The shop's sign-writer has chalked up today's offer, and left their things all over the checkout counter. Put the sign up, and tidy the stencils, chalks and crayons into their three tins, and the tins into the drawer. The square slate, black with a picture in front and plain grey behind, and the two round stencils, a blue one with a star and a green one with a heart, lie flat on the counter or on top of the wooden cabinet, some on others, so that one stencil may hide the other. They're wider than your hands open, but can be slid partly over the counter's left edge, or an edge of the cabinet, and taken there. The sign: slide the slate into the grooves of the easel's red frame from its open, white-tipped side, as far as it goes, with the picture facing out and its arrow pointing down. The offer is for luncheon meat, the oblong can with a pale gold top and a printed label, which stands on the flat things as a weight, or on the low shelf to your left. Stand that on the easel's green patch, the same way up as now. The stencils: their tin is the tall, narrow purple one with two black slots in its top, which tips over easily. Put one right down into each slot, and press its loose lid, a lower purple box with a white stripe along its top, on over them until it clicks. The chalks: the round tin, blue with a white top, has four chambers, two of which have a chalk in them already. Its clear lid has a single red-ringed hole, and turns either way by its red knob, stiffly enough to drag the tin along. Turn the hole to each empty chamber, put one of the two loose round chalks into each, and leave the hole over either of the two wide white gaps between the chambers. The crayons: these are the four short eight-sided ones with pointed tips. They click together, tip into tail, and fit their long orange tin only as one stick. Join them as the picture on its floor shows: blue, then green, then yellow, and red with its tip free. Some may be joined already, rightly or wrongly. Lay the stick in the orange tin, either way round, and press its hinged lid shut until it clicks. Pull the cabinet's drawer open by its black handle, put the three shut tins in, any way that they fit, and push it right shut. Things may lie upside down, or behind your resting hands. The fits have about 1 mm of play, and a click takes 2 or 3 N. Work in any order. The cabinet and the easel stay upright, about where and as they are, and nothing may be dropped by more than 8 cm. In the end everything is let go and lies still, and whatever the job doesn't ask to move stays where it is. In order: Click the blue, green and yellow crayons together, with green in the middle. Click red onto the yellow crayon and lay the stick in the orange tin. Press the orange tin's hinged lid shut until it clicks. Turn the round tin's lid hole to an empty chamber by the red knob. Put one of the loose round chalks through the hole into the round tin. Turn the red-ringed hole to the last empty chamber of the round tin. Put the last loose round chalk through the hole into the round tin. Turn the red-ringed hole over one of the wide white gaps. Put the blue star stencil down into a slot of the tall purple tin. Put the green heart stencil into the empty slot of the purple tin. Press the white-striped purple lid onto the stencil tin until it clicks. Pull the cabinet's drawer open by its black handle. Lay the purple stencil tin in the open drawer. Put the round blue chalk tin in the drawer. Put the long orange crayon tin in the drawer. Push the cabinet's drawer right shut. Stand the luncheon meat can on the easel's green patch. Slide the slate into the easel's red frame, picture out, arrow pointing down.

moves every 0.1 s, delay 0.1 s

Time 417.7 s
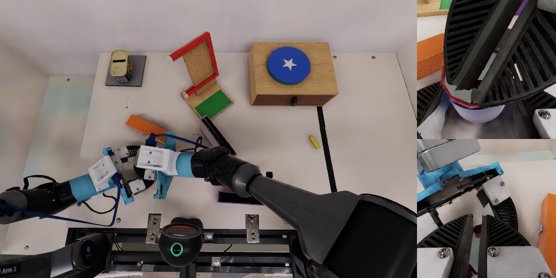C573 R451626270413550506507500600009 L459638275574550546553501415064

R496500510 L498506497498500502490
R498500508 L498506497498500502490
R498500506 L498506497498500502490
R499500505 L498507497498500502490
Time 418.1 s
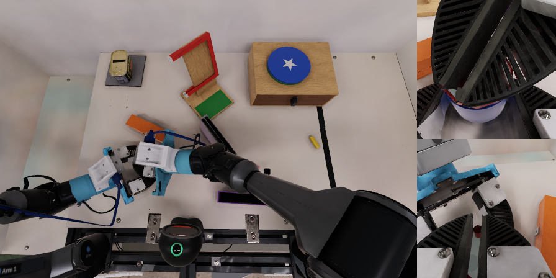C573 R451626271413549506507500600009 L459638275574550546553501415064

R499500505 L498507497498500502490
R499500505 L498506497498500502490
R499500504 L498506497498500502490
R499500502 L498507497498500502490
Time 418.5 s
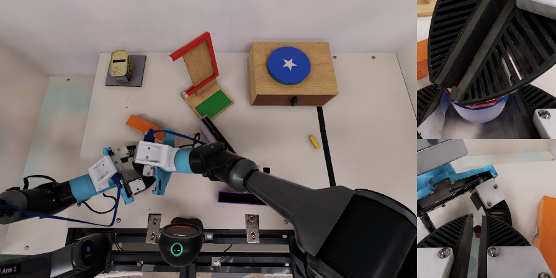C573 R450626272413549506507500600009 L459638275574550546553501415064

L497506497498500502490
L498506497498500502490
L498506497498500502490
L498507497498500502490
L498506497498500502490
L498506497498500502490
L498506497498500502490
R500500500500500500522 L498507497498500502490
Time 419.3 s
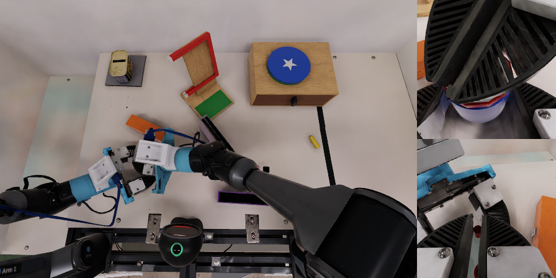C573 R450626272413549506507500600009 L459638275574550546553501415064

R500500499500500500522 L498506497498500502490
R501500498500500500514 L498506497498500502490
R502501498 L498506497498500502490
R507495498 L497506497498500502490
